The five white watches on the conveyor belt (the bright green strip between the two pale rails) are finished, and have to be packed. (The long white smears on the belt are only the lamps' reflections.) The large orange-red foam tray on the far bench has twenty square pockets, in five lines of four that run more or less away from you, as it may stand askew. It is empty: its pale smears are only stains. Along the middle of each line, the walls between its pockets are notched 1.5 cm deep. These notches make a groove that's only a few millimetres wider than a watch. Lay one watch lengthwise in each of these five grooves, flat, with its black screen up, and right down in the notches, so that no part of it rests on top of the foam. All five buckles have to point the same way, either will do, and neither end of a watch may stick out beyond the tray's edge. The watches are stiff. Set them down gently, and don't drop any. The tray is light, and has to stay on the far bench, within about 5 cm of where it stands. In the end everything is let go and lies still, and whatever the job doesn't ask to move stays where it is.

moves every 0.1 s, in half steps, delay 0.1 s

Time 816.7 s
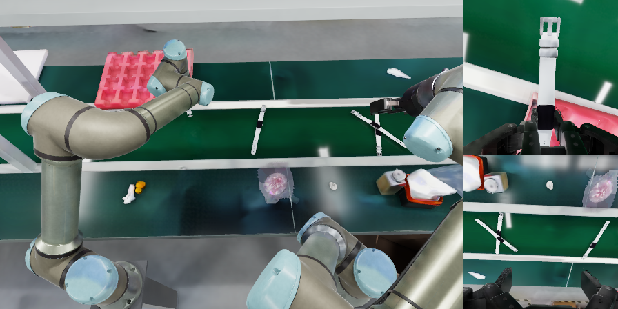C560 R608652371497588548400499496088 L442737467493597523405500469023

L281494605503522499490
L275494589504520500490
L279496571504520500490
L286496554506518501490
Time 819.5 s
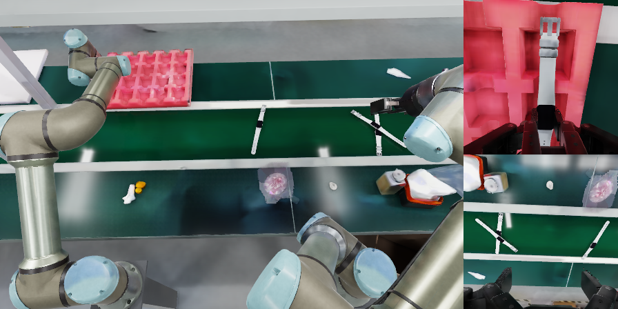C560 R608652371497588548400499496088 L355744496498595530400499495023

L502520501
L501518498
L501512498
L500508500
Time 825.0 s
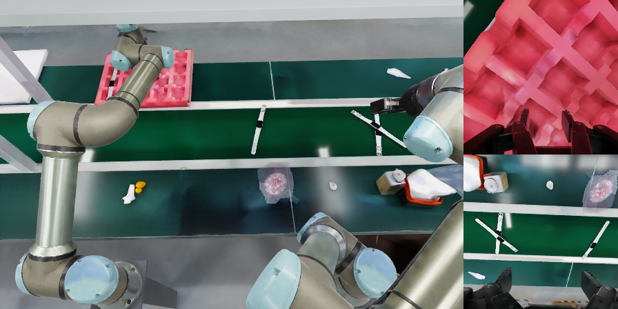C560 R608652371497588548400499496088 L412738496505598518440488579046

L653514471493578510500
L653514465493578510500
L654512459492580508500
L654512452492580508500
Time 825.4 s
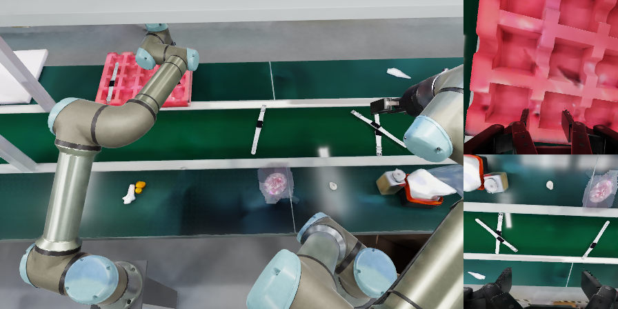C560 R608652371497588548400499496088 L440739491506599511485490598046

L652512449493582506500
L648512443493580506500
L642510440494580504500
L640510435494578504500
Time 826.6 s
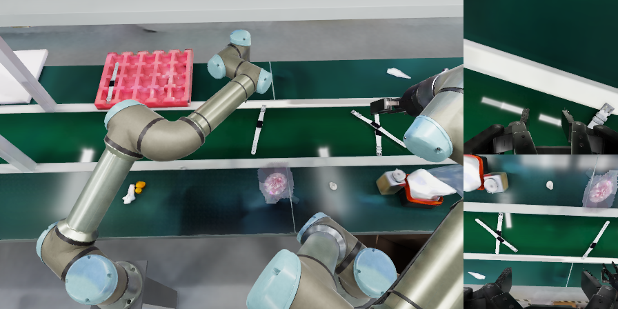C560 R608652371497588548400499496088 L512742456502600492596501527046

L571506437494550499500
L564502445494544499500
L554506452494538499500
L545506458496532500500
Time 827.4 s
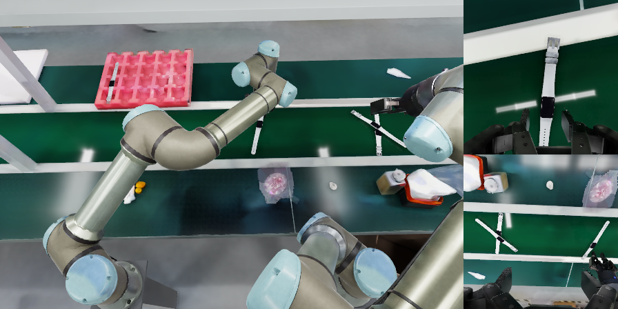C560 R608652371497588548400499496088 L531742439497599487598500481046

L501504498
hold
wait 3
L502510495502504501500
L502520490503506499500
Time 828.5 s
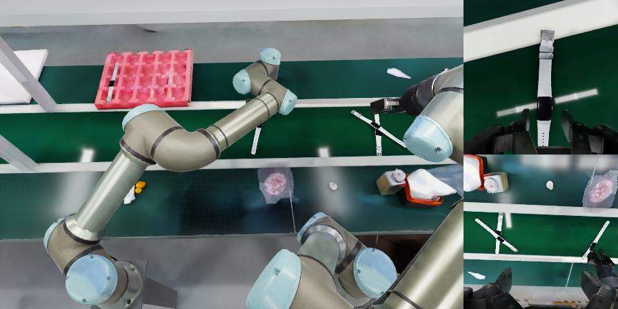C560 R608652371497588548400499496088 L532748437497599488597500477046

L501530498
L499532497
L498526499
L498522499
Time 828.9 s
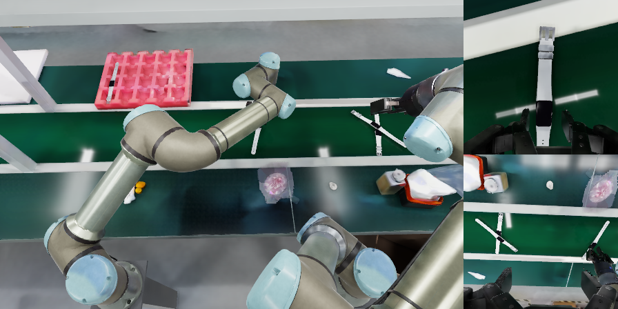C560 R608652371497588548400499496088 L532752437498599489597500477046

L498516499
L498514499
L500512500
L498510499
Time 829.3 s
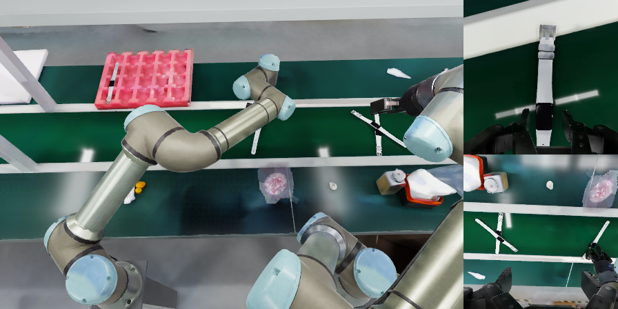C560 R608652371497588548400499496088 L532754437498599489597500477046

L498508499500502500460
L498504499500502500460
L500502500500500500460
L500500500500500500473
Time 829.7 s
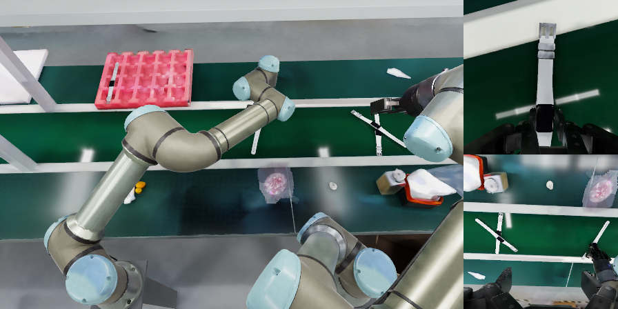C560 R608652371497588548400499496088 L532755437497599488597500476025

L500500500500500500478
L500502500500500500478
L500500500500500500478
hold
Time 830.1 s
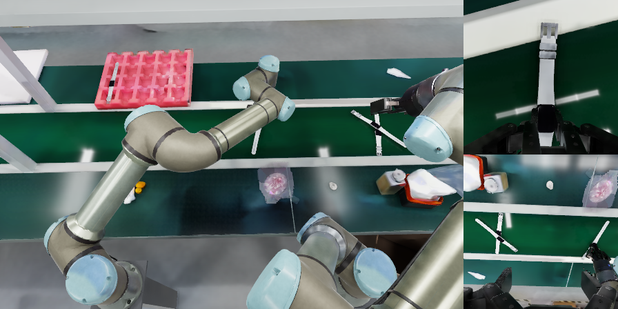C560 R608652371497588548400499496088 L532755437497599488597500477023

hold
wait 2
L500488500
L500476500
L500476500
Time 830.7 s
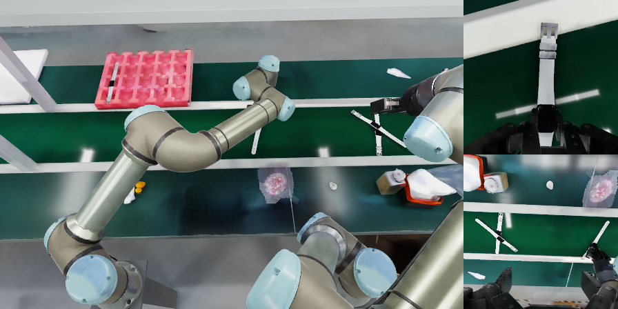C560 R608652371497588548400499496088 L532754437497599488597500477023

L501474503
L500472500
L500472500
L500472500
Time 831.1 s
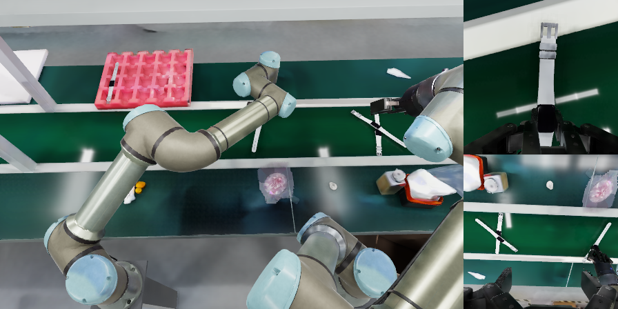C560 R608652371497588548400499496088 L532750437497599488597500477023

L501470503
L501472503
L502484501500484500490
L500494500500468500490
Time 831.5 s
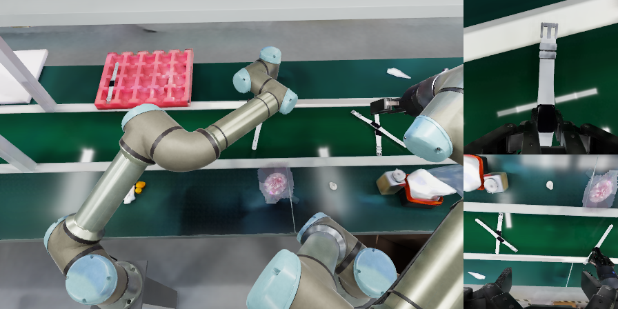C560 R608652371497588548400499496088 L532745437497599488597500477023

L500496500500454500490
L499496502500454500490
L499496502500456500490
L499496502500456500490
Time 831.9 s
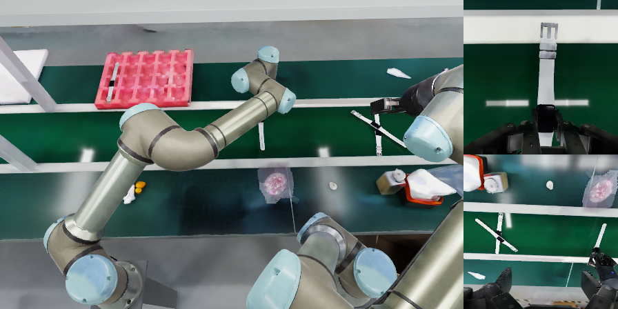C560 R608652371497588548400499496088 L532745437500599488600500504023

L500496500500456500490
L500496500500456500490
L500496500500456500490
L499496502500456500490
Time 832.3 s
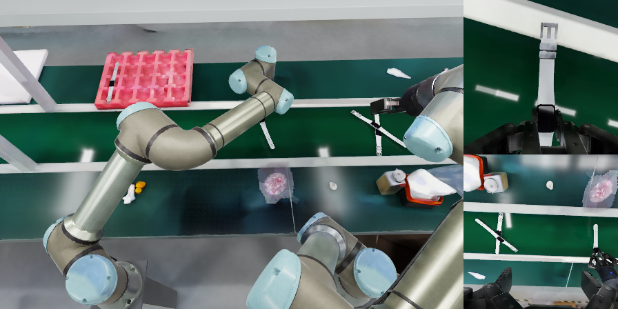C560 R608652371497588548400499496088 L532745437503599488595501531023

L499496502501456498490
L499496502501456498490
L500494500500454500490
L500494500500454500490
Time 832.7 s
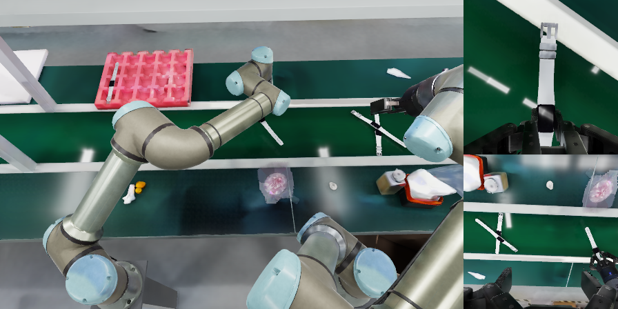C560 R608652371497588548400499496088 L532745437507599490582500557023

L500496500500456500490
L500496500500456500490
L499496502500456500490
L499496502500456500490
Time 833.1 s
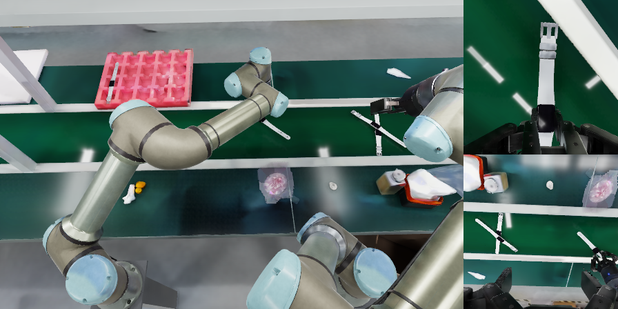C560 R608652371497588548400499496088 L532744437509599492563501578023

L499496502500456500490
L499496502500456500490
L499496502500456500490
L500496500502456501490
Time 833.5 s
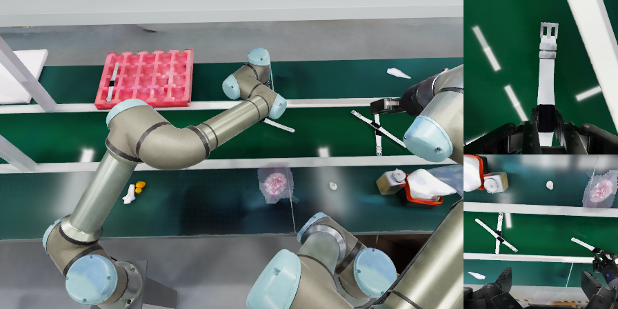C560 R608652371497588548400499496088 L532744437511599495538501592023

L502496501502472501490
L500498500500488500490
hold
hold
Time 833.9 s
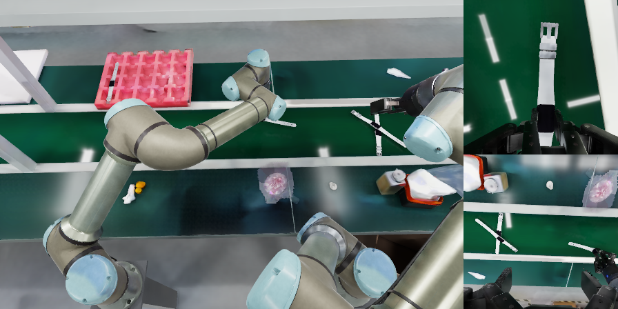C560 R608652371497588548400499496088 L532743437511599497523500597023

hold
hold
L489500510500496500490
L459498539500482500490
L412496579502462501490
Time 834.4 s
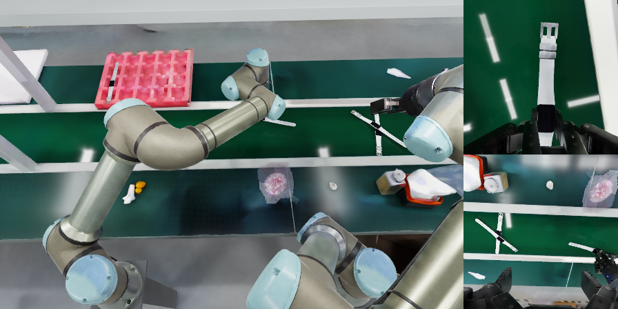C560 R608652371497588548400499496088 L531743439511599497521500598023

L362496619501442503490
L316494644501426503490
L271494657499412502490
L234492658500404500490
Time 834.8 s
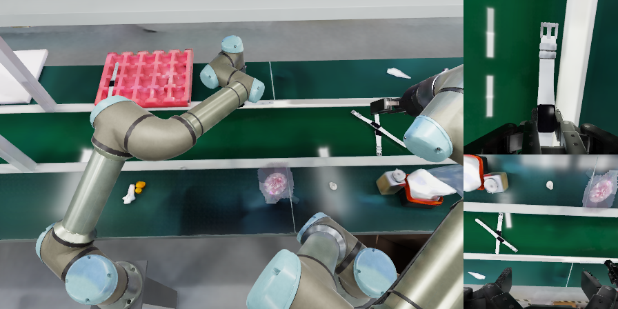C560 R608652371497588548400499496088 L504742460510599502483500599023

L321496598500438500490
L305496589502434501490
L262494589502420501490
L288494579500430500490
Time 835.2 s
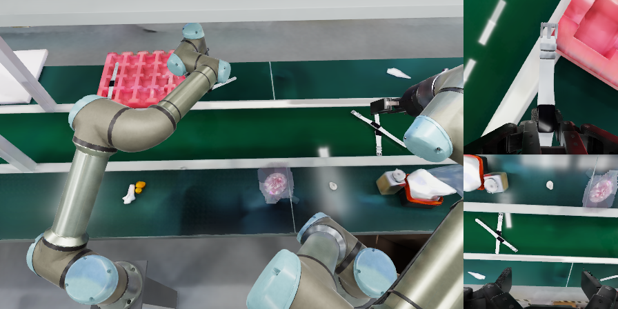C560 R608652371497588548400499496088 L465741481508599507440499580023

L291494558500434500490
L263494551501428498490
L291496543503436499490
L311496526503442499490
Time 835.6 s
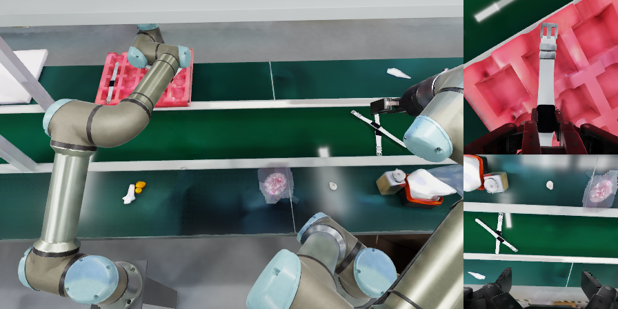C560 R608652371497588548400499496088 L421740493505599511410500543023

L307496515502442501490
L258494513503430499490
L318496501501446498490
L388498496501466498490
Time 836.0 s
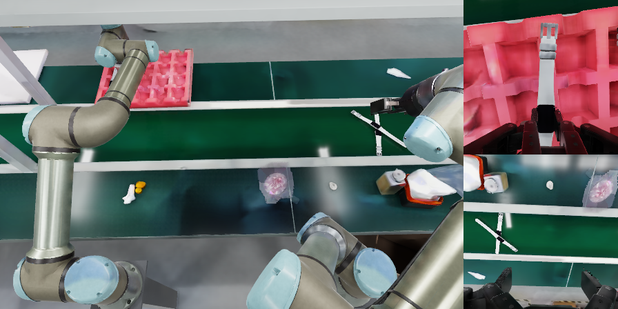C560 R608652371497588548400499496088 L385739496501599513400500506023

L452500499500486500490
L489502500
hold
hold
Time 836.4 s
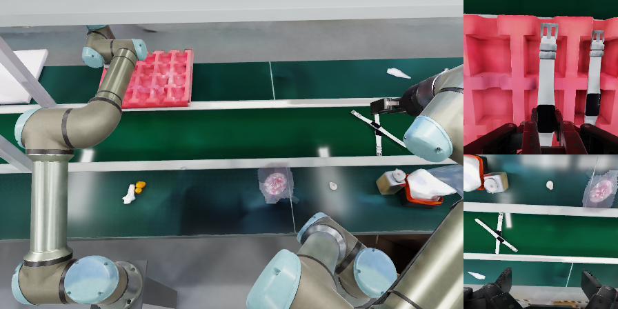C560 R608652371497588548400499496088 L375738496500599513400500496023

hold
hold
L500506500
L502516501
L502522501
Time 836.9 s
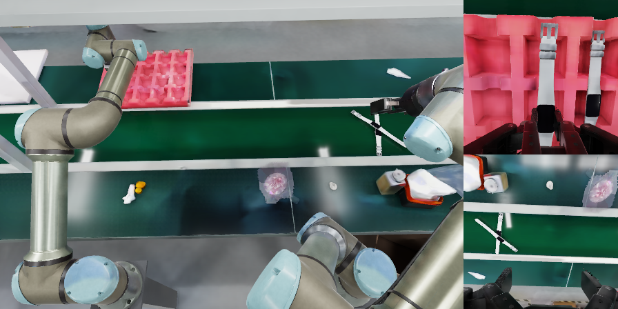C560 R608652371497588548400499496088 L375739496499599513400500496023

L502526501
L500528500
L500528500
L501528498
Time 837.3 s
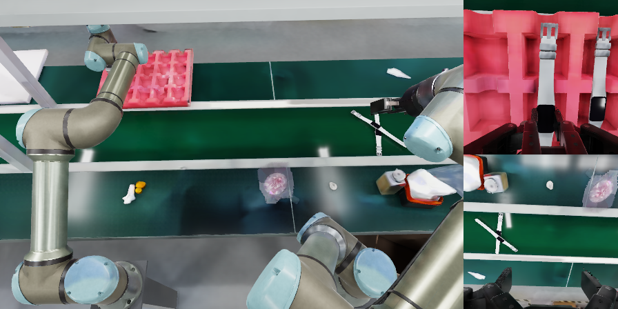C560 R608652371497588548400499496088 L375743496499599514400500496023

L501526498
L501522498
L500520500
L500516500
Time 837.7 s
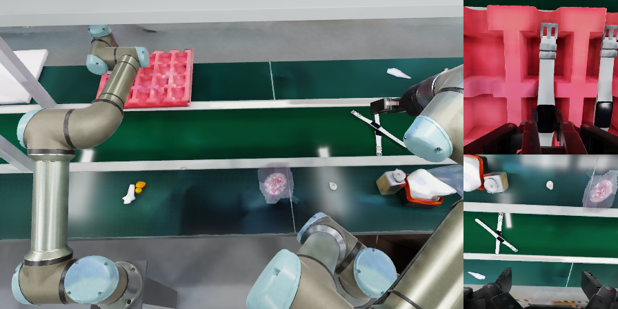C560 R608652371497588548400499496088 L375747496499599514400500496023

L500512500
L501508498
L501506498
L501504498500500500514
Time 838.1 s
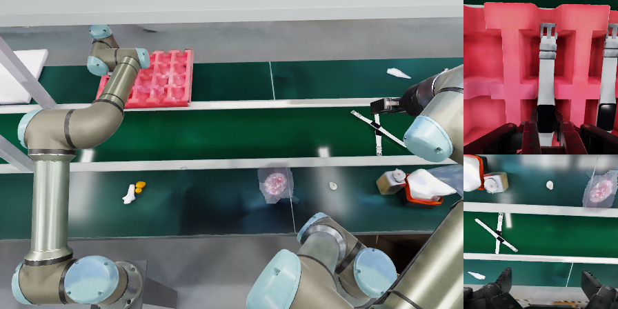C560 R608652371497588548400499496088 L375748496499599513400500496023

L500502500502500501509
L500502500502500501509
hold
L502496501
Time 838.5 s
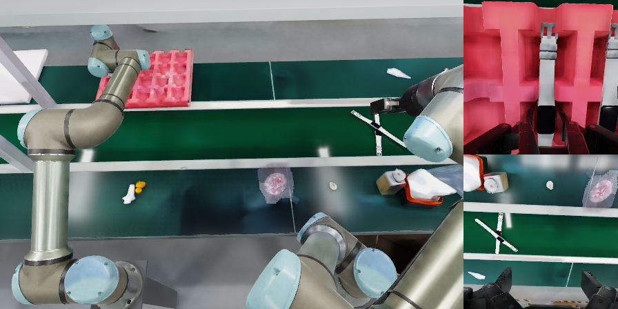C560 R608652371497588548400499496088 L375749496499599514400500496032

hold
hold
hold
hold
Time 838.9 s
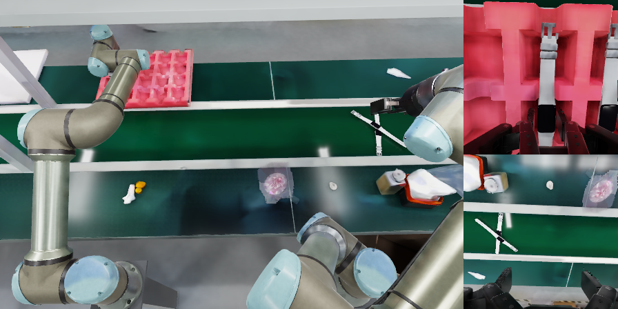C560 R608652371497588548400499496088 L375749496499599514400500496032

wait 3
L500490500
L500480500
L500472500
L499470502
L499470502
L499470502
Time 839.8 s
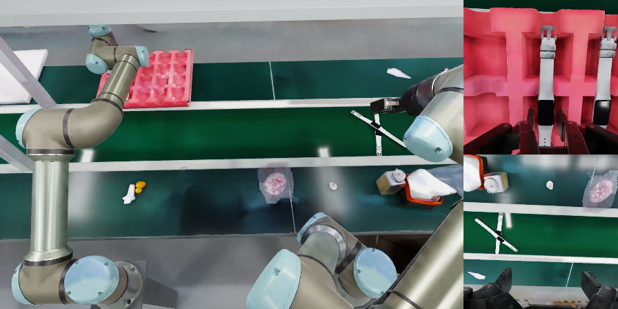C560 R608652371497588548400499496088 L375744496499599514400500496032

L498470499
L498470499
L498470499500500500514
L499470502500500500514
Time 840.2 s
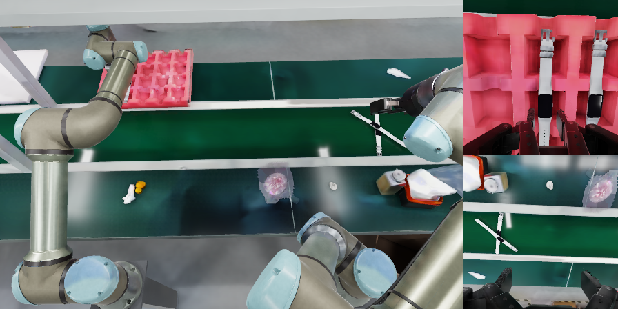C560 R608652371497588548400499496088 L375739496499599514400500496032

L500480500500500500513
L500492500
hold
hold
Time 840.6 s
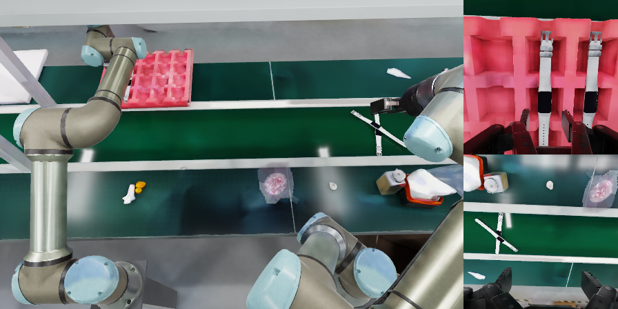C560 R608652371497588548400499496088 L375736496499599514400500496046

hold
R507500505
R523500517498502499500
R549500537497504501500
R580502557496508500500
R605508575493510501500
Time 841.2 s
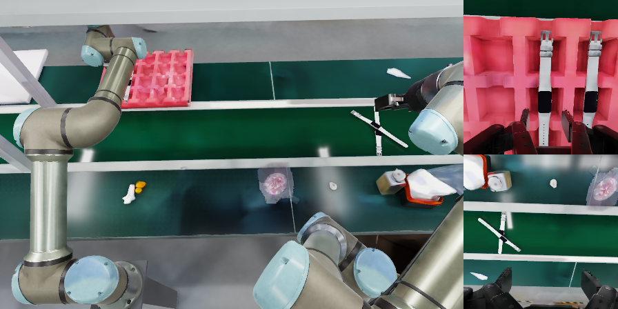C560 R613652375498588547400499497088 L375736496499599514400500496046

R629520590491512500500
R648536600490514502500
R666556610490514502500
R679576614490516502500
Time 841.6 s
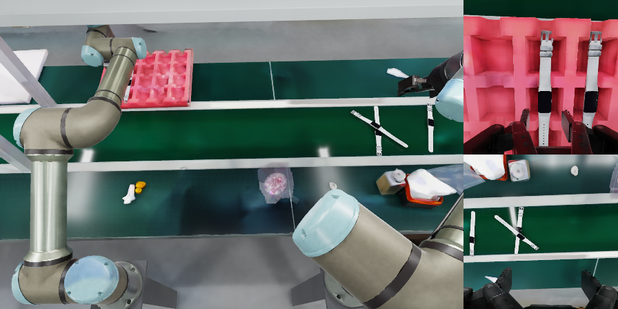C560 R637656392501591542400498505088 L375736496499599514400500496046

R687598615488516501500
R691622613488516501500
R687644607488516501500
R681664595489516500500
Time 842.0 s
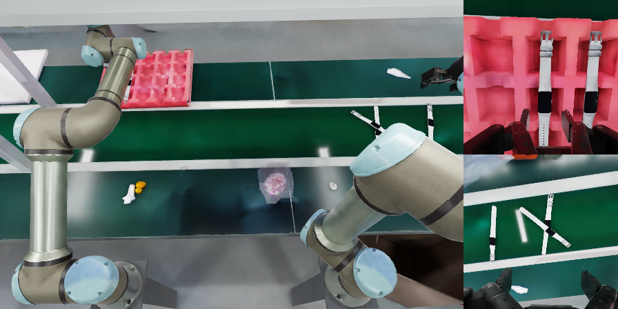C560 R671675413503593535401498515088 L375736496499599514400500496046

R670678581489516500500
R656686569489516500500
R637686556490514502500
R617676543491512500500
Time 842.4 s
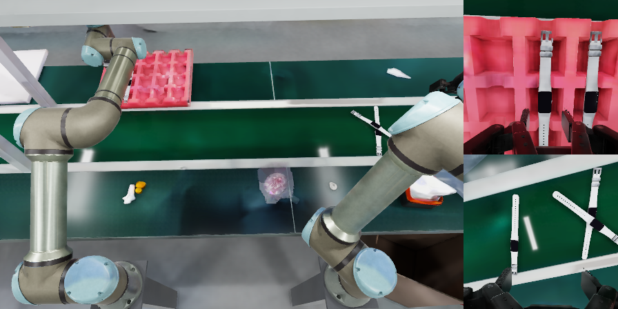C560 R701708428506596528403499525088 L375736496499599514400500496046

R596662529493510501500
R574636520494510499500
R553604513496508500500
R533564506
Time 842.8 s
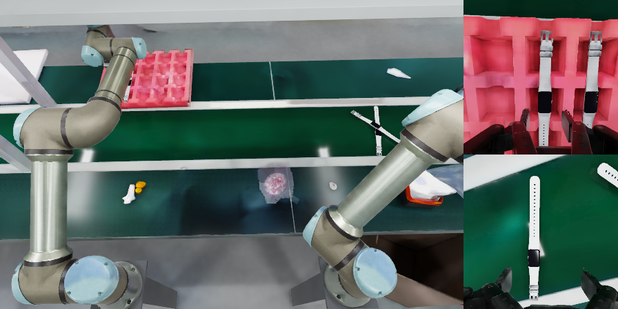C560 R718736433508597524405500531088 L375736496499599514400500496046

R515528500
R506508501
hold
hold
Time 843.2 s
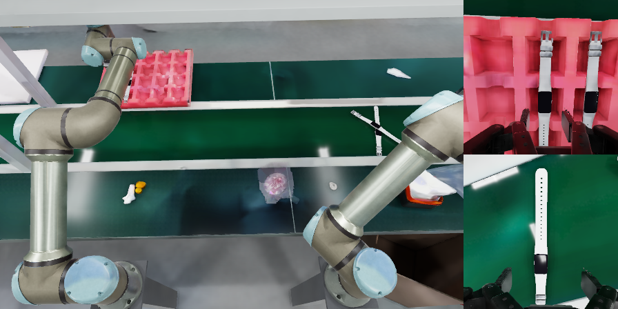C560 R721741434508597523405500532088 L375736496499599514400500496046

hold
hold
R506508507500500500460
R510514513502498501460
R512520518502498501460
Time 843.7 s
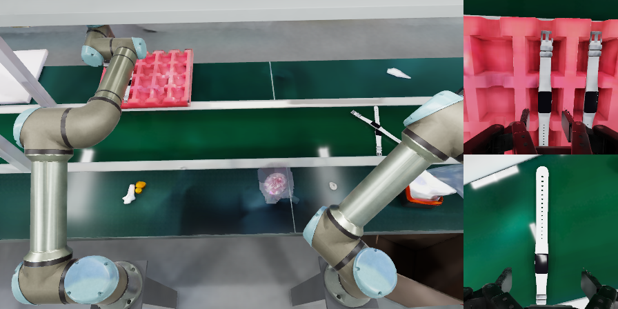C560 R721742435508597523405500532080 L375736496499599514400500496046

R510520517502498501472
R508524512501498498487
R504526511
R501530507
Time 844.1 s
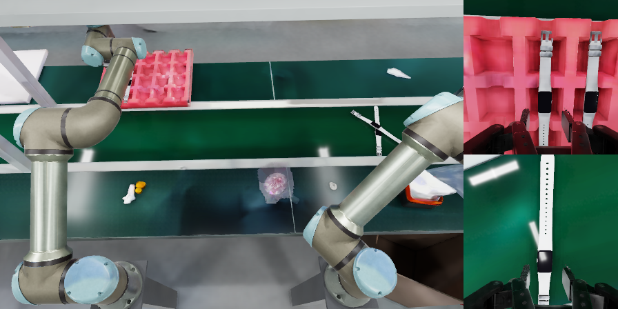C560 R724746437508597524405500531045 L375736496499599514400500496046

R498532504
R499526502
R497526501
R498522499
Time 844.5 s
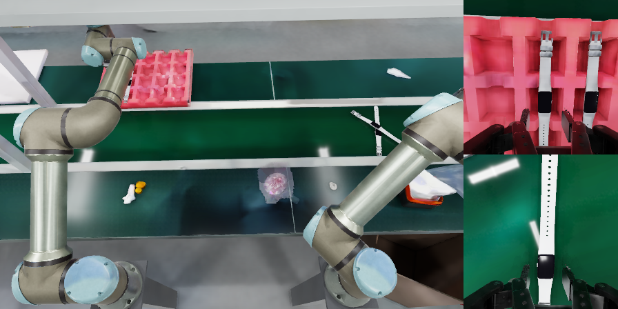C560 R724751438508597524405500531045 L375736496499599514400500496046

R496518498
R496512498
R498510499
R497508501
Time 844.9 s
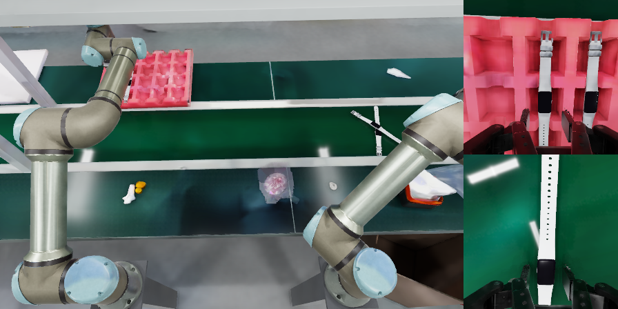C560 R724753438508597524405500531045 L375736496499599514400500496046

R497506501
R497502501500500500460
R497502501500500500460
R498502499499500502460
